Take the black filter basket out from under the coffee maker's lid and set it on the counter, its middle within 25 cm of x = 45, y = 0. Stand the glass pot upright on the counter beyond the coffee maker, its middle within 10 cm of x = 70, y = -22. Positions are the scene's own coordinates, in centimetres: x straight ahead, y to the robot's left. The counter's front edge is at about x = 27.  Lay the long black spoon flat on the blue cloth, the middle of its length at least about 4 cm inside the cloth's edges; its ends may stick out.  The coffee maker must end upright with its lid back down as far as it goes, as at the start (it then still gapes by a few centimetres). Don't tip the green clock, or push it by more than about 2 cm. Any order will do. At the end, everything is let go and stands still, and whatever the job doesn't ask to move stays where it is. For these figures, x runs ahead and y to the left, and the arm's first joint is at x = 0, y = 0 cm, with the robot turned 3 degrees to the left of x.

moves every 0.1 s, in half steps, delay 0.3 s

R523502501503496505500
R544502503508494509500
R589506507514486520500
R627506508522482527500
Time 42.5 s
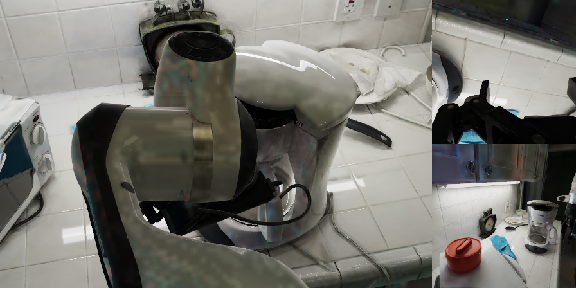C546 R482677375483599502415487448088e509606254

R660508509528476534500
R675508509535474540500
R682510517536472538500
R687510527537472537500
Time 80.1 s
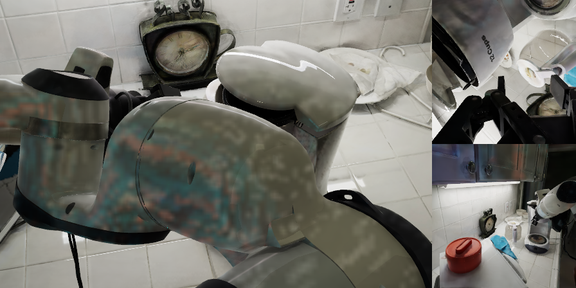C546 R486659421564552556435576503056e519593296

R580410434498464446500
R564428446502472457500
R538450467505482473500
R521464484507490482500
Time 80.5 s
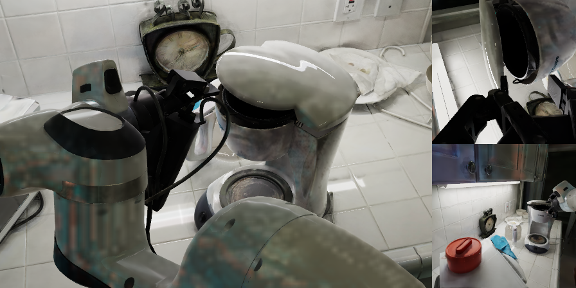C546 R498643410563536569467593481050e536607276

R508470496509496489500
R505472504509498492500
R504472508511500493500
R505472510510500495500
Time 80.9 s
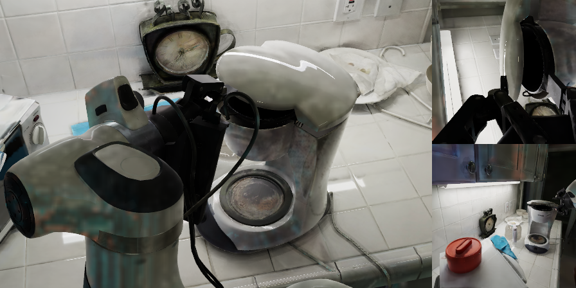C546 R504638404560531574481595476050e545620266

R506478508508500496500
R506486505
R503492503
R500496503
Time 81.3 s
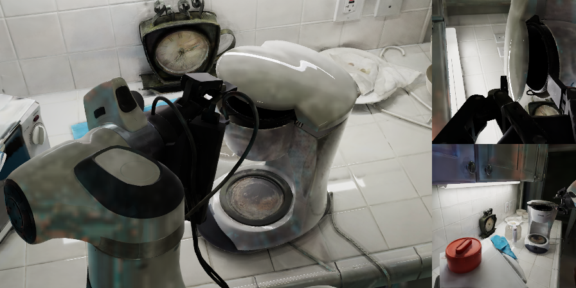C546 R504636404559527576483596478050e545621265

hold
hold
hold
R513508522
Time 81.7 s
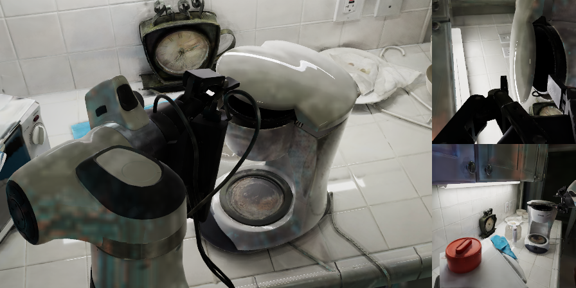C546 R505635404560525576484597480050e544621263

R529514543
R545524564
R555530578
R550514568495500506500
R540498555494500510500
R537462539491496524494
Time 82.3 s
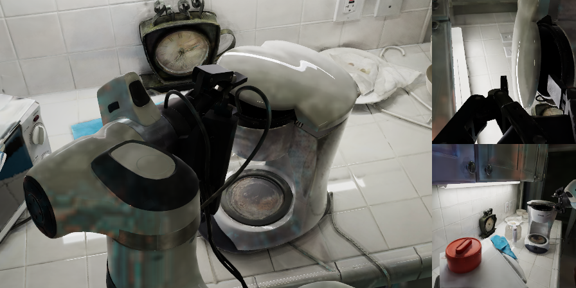C546 R509636410559524577485597481050e544620264

R541434532487494534494
R559410529482490550495e530528507
R575392529478486563500e541534519
R595390533476484572500
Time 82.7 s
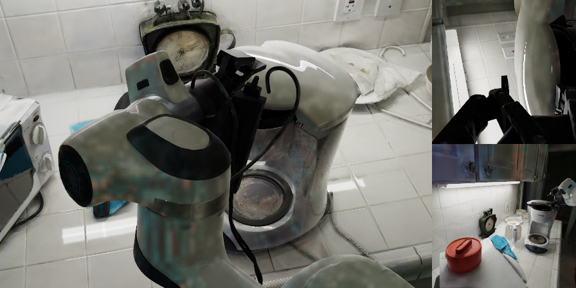C546 R515635417557529576478595480047e544619267

R606398539475482576500
R612418550477478577500
R613434559478478578500
R617458562478478578500
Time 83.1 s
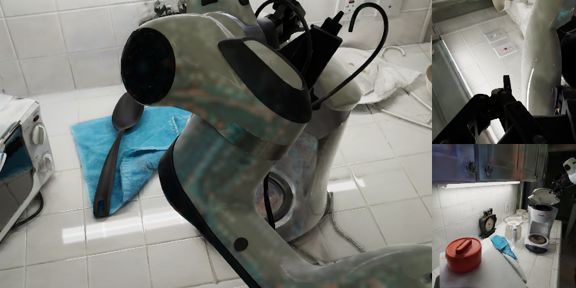C546 R528619420544550575452583473044e547622267

R620474562478478578500
R617494562480478577500e548516617
R616508561481478575500e543518623
R597518556483480567500
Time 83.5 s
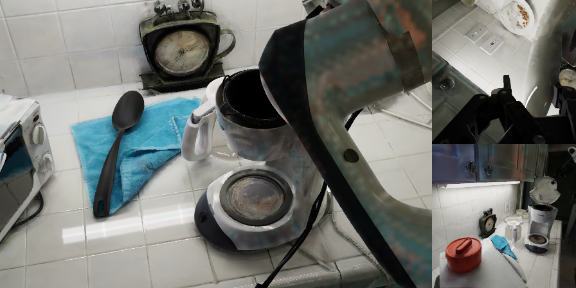C546 R550608426517567572425556465044e555626276

R578522550485482558500
R544514535490482543500
R519504521493482530500
R503478490496484517500
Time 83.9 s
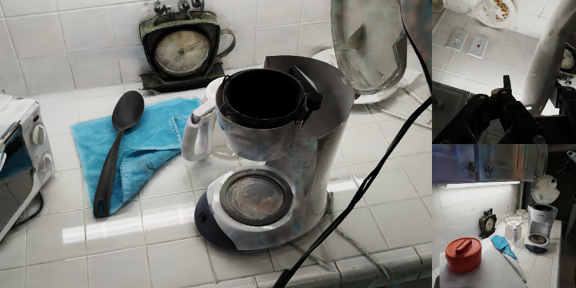C546 R572609433488572568411524460044e561629289

R497456466495484509500
R481456448493482502500
R465462442490480497500
R430494441482474490500
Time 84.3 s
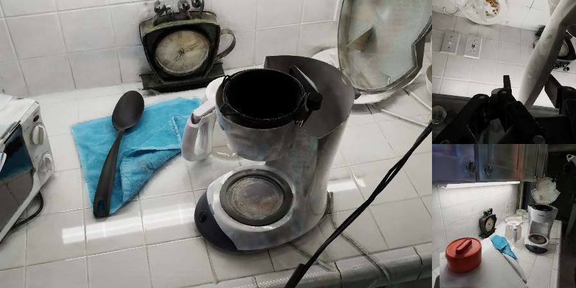C546 R580608435477570567410510458044e563631297

R401524437479468485500
R370552427472462477500
R348570416469458474500e477478444
R335582410465454470500e475476442
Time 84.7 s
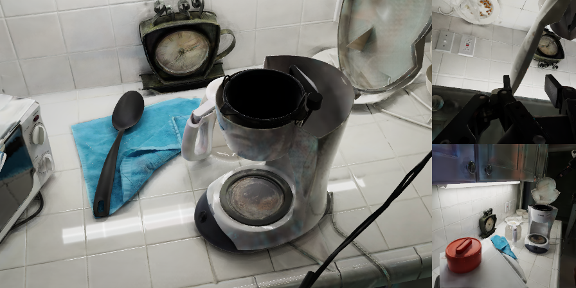C546 R578602426474572564412509454044e562629296

R332590408465454468500
R333598422460450464494
R334604436458446462494
R338610463454440459487
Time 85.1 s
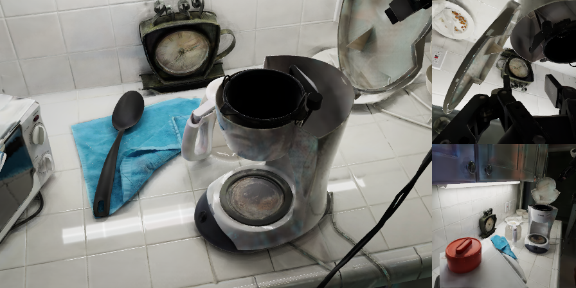C546 R559609416473582550422512439044e560627290

R341610484452438457491
R354600500453440460488
R369590507456444463494e445422587
R403572507462454471492e447432575
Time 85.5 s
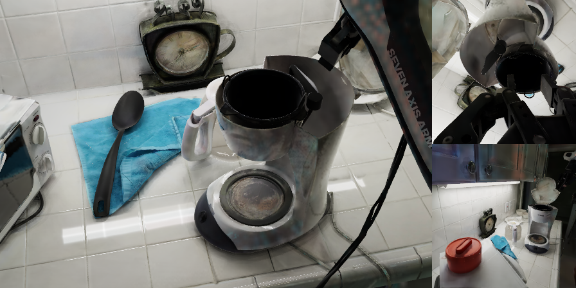C546 R536623408482594529440513421032e556622290

R429554500468462476500
R460532492476474488500
R475516487483482496500
R486508483487486502500
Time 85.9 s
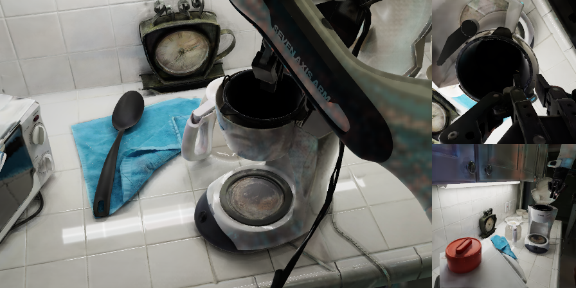C546 R518635411496600509461507408021e551614300

R489504483489488504500
R489502483490490505500
R487502484490490505500
R489502488492492504500
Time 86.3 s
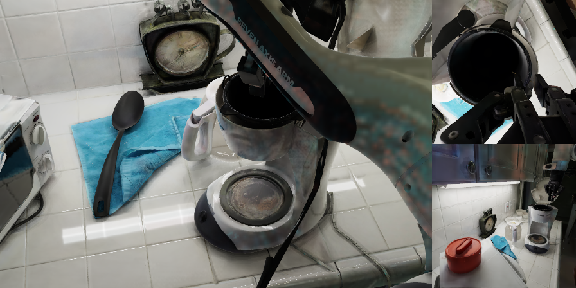C546 R515638412502600505466505406020e548610303

R492500494495494503500
R494500498
R496500502
R497500503
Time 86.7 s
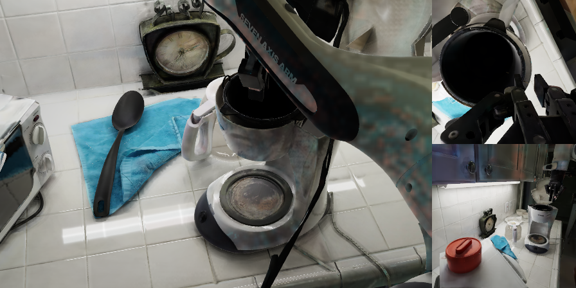C546 R515638410500600501469501405020e548610303

hold
hold
hold
hold
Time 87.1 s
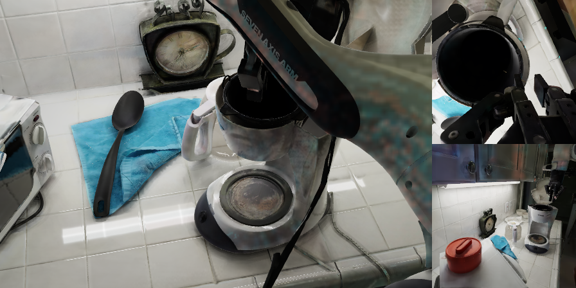C546 R514638410499600500471500404020e548610304

hold
R502530501
R503558500
R502574501
R500582503
R502572504506502500500
R502560501508502499500
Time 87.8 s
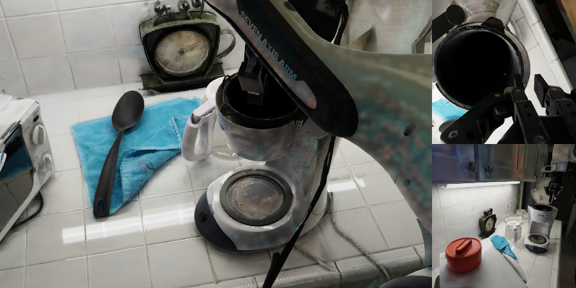C546 R514641410499600498471498404020e548610304

R500540503510502501480
R500526503510504501480
R499516504510504501484
R499512504510504501495
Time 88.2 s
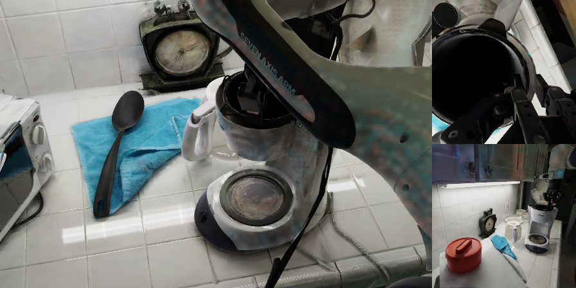C546 R515650410500600496471496404018e549612304

R499512504510504501495
R499512504510504501495
R499512502508504499495
R500510500507502501495
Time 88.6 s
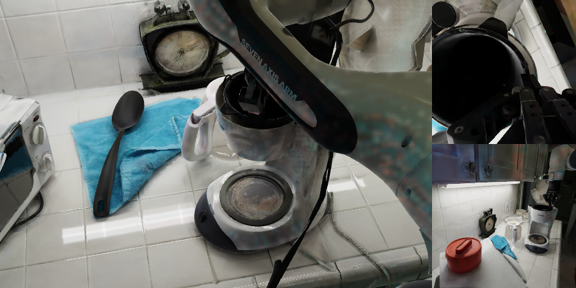C546 R514651410500600496472496404005e550612303

R500510500
R502508501
R502488501
R500468503
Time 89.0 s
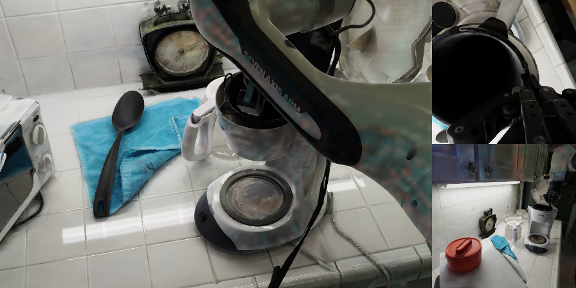C546 R514652410500600500470500405005e552614301

R500430503
R500394503
R500362500e441440529
R496346499494498498495e425428539
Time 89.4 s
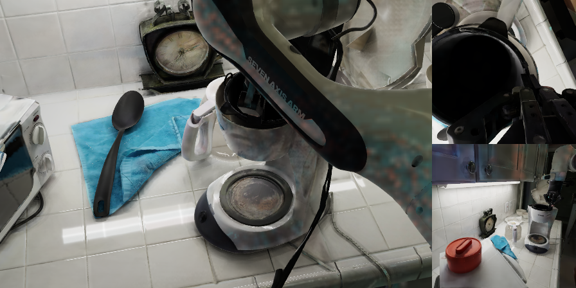C546 R514651410499600501470501405005e552615301

R491356498491496498495
R488370498490494497495
R486408498490494497495
R486438498490494497495
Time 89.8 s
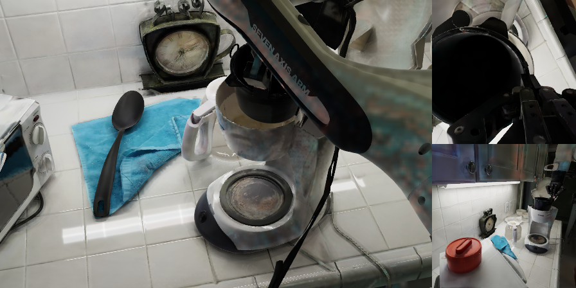C546 R516636410498600505467504406005e549612302

R485460496491492498495
R487472494490492499495
R485476493492492501495
R485478493490492502495
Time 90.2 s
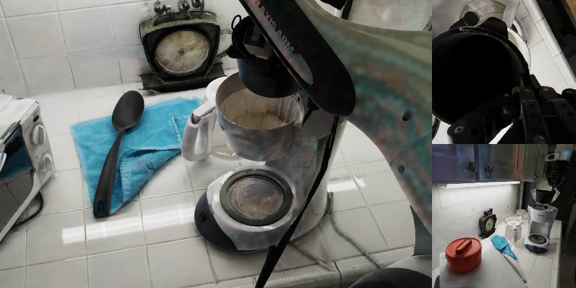C546 R516626411500600504467504406005e544606305

R488480498493494502495
R496482502
R500488503
R503494500
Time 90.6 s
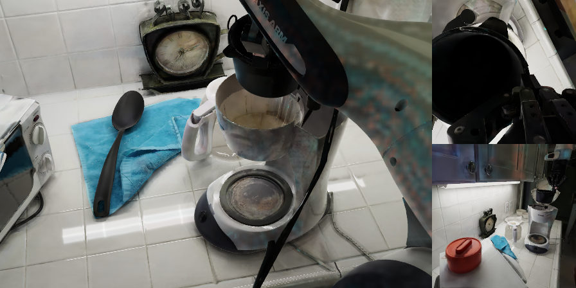C546 R515624410500600502469501405005e542605306

hold
hold
R501504498
hold
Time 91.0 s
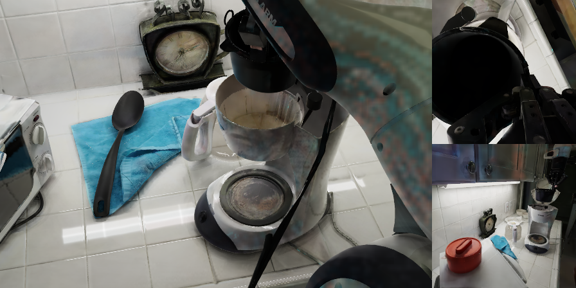C546 R514622410500600500470500405005e540603307

hold
hold
hold
hold
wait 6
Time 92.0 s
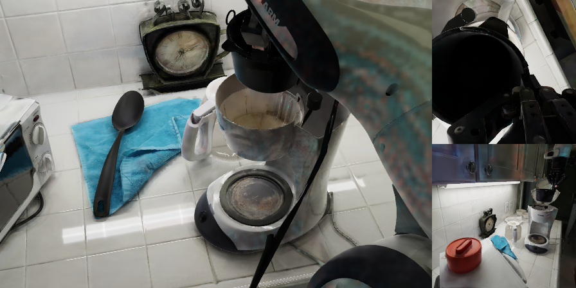C546 R515622410499600500470500405005e540603307

hold
hold
hold
hold
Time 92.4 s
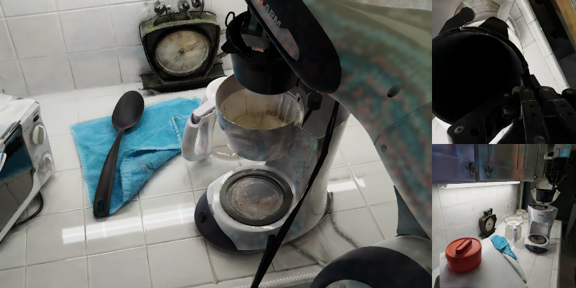C546 R514623410499600500471499404005e540604307

hold
R478500489
R454500477
R414502453
R382502435
R361512422
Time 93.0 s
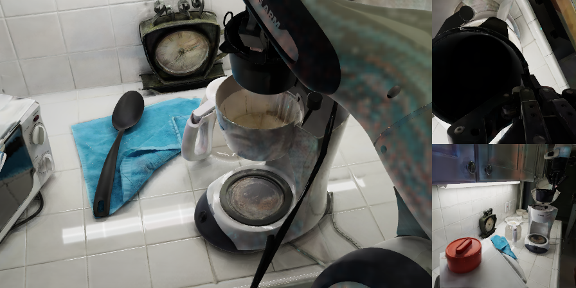C546 R513622409499600500471500404005e540604307

R352520417
R361550422e497498461
R373576427e504504459
R401616440
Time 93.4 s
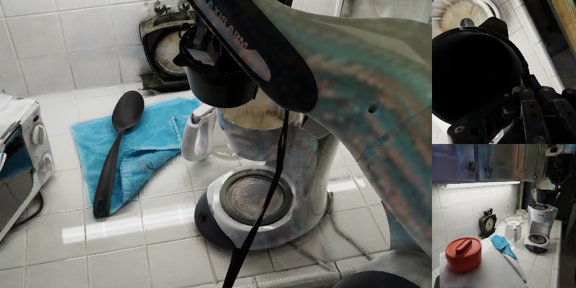C546 R495622400499600500471500404005e540603304

R423644451
R447668461
R462680468
R471684473
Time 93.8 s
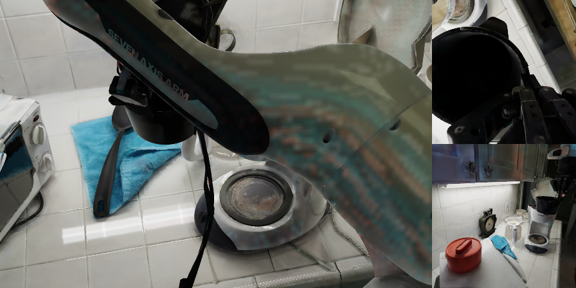C546 R475632390501600500471501404005e539603299

R477684478e530530473
R479682482e521522478
R479682482
R483668486
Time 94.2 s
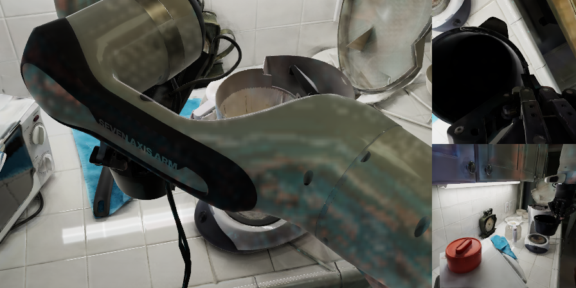C546 R467658385500600499471499404005e543606296

R485656490
R493630496
R502612504
R508584509
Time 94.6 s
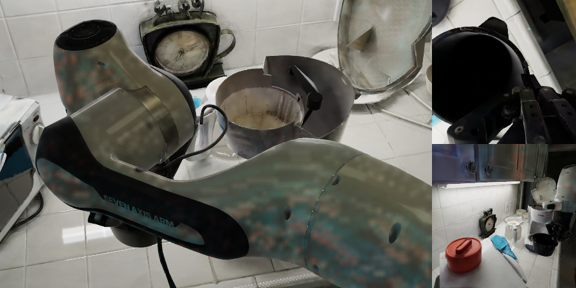C546 R463684381499600499471499404005e545608294

R511564515
R513550516502502494495
R513544516502502494495
R513532516502502494540
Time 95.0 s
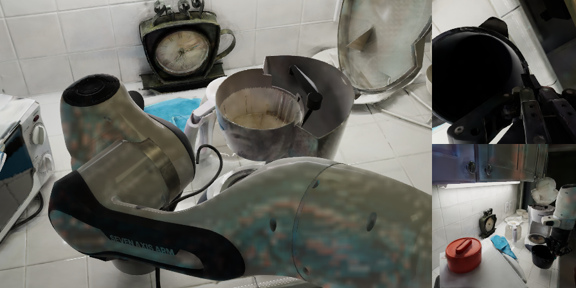C546 R461700379498600499471498404005e544607295

R513520516504502495540
R513512516504502495539
R514508514503502497529
R512508513503502497519
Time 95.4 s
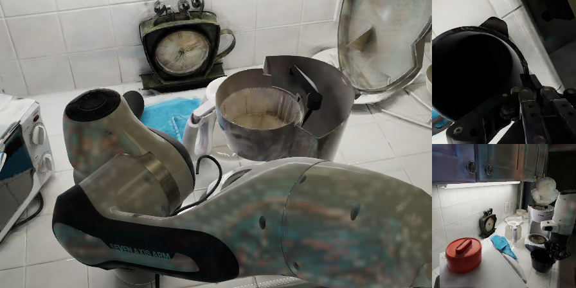C546 R461705380498600499471499404012e542606297

R512508513503500497510
R511508512
R508506506
R505504504
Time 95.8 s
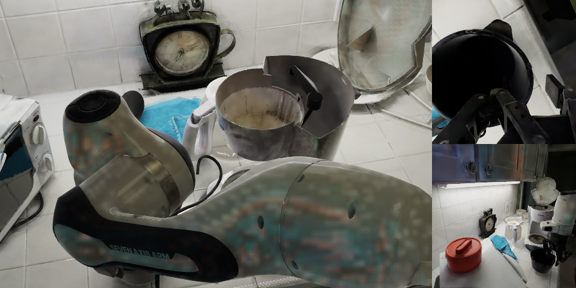C546 R461705380499600500470499405046e542605297

hold
hold
hold
hold
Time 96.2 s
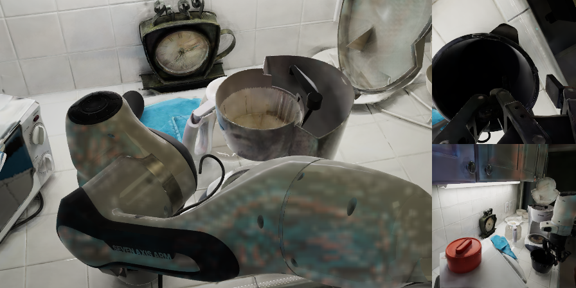C546 R462706381500600500470500405046e542605297

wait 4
R500470500
R500442500
R514406502502502501500
R530378499500504503500
R564360499502508510500
R591352501504512514500
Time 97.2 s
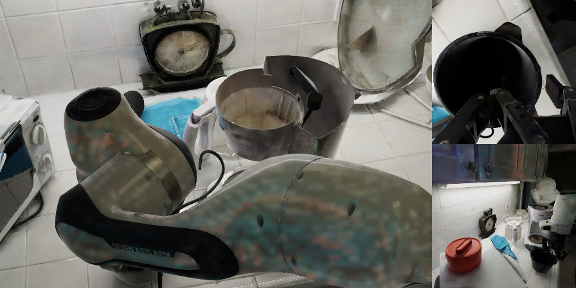C546 R463704383500600502470502405046e542606296

R615348500506512518500
R623346499506512521500
R623344497508510522500
R620344497509510521500e511550428
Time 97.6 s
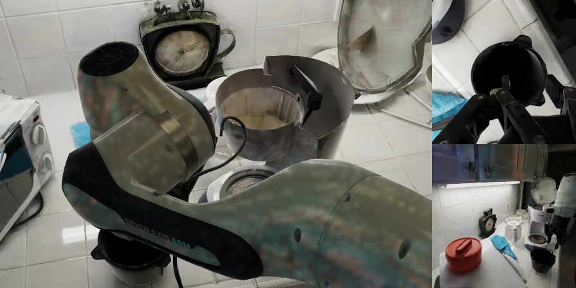C546 R472685387500600506464506407046e547611288

R618346497509508521500e500532445
R616346499509508518500
R617350504507508516500
R617354510509510518500
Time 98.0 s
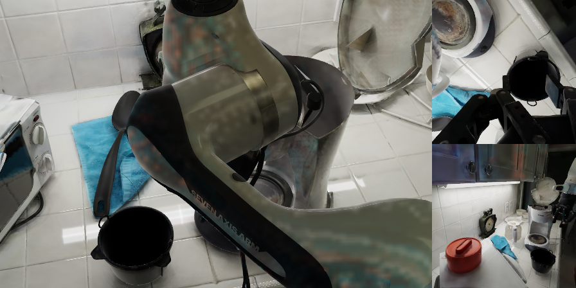C546 R493663390492599514454509412046e551620276

R619362520509510521500
R622370529510512522500
R627384542511514525500
R629392551511516525500
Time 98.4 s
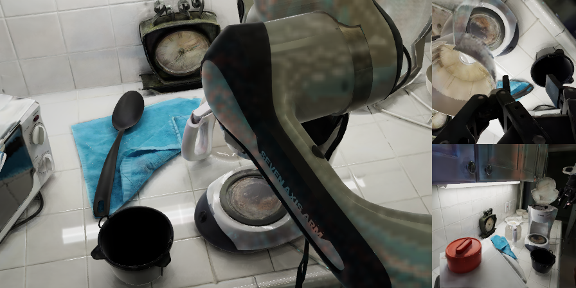C546 R513641394486596524445512418046e550623271

R629404567513516524500e494464550
R626410580515518526500e498462561
R624416592518520525500
R622418598519520527500
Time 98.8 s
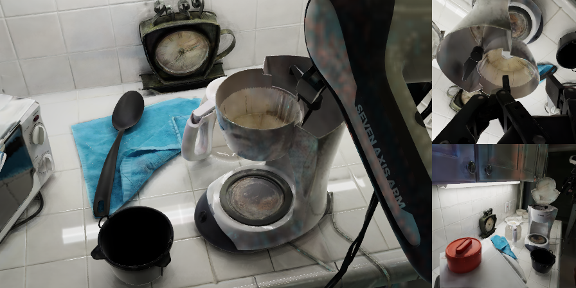C546 R536625400479591535433513426046e551623273

R622420600519520527500
R622420600522522527500
R607426593519518524500
R592432583518516523500
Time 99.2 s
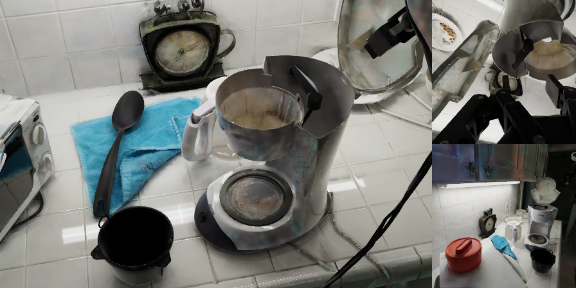C546 R558615412474583549422511439046e553621279

R555456578513510516500
R528480576510506513500
R493508573504502508500
R472530571
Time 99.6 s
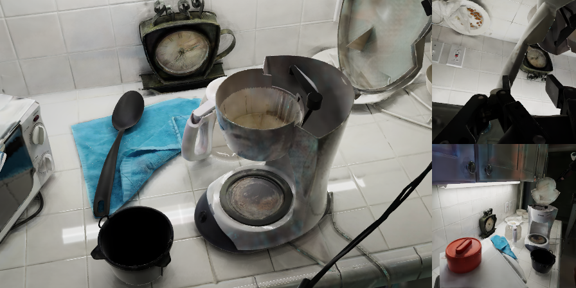C546 R577608425472574561413508450046e556621289

R455522551501498498500
R447512531501498493500
R426492503504500477500
R412480483504502464500
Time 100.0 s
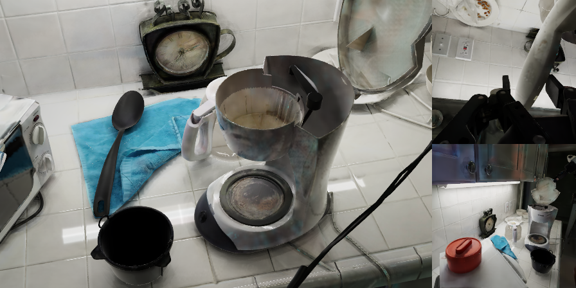C546 R580610434471571564412506453046e557622295

R380478462505506447500
R358486448506508434500e415440381
R341510444507508427500e401442369
R336532443508510423500
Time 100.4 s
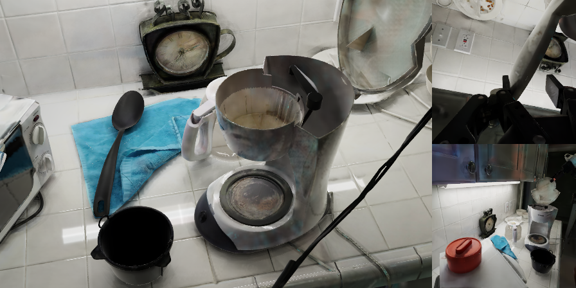C546 R572608437478571567413517453046e555620291

R342562445508512423500
R348578445509512424500
R358596448512510427500
R366606448514510428500
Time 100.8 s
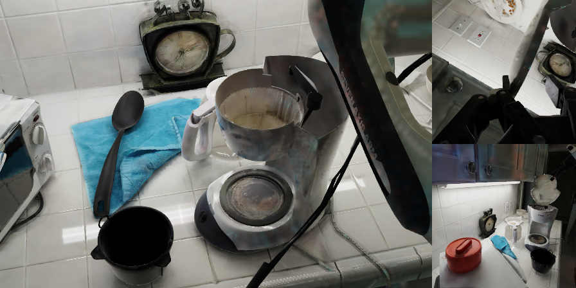C546 R550605430507569572424550459046e544613275

R387614451516510432500
R400616455517510436500
R427604462517508446500
R446588470515508455500
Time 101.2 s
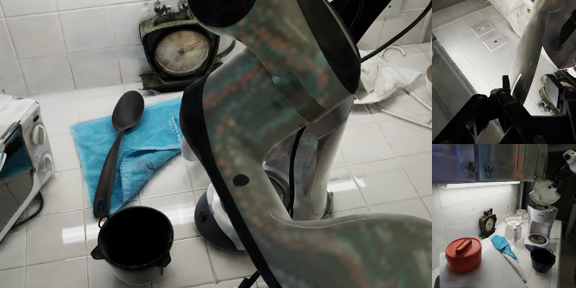C546 R529616424537556574448579467046e529609263

R464570478513508463500e438486484
R473556482513508469500e444482495
R477532475510508479500
R477512468507508485500
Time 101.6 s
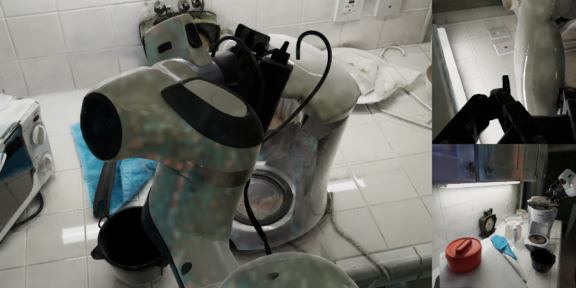C546 R517633419553537577473593474046e518607257

R467486446506506492509
R457472427507506495509
R453468413506506500539
R451468406503504500533
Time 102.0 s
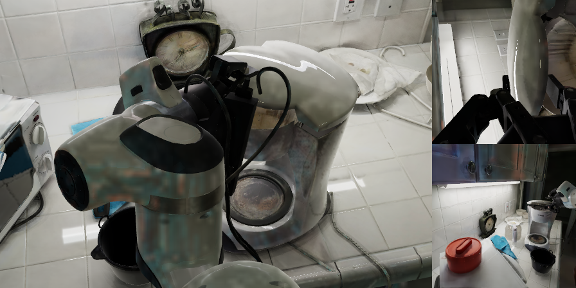C546 R511639417557528577484596477048e513606255

R470478427500504500529
R487488447498502499519
R500496466497502500510
R504502477
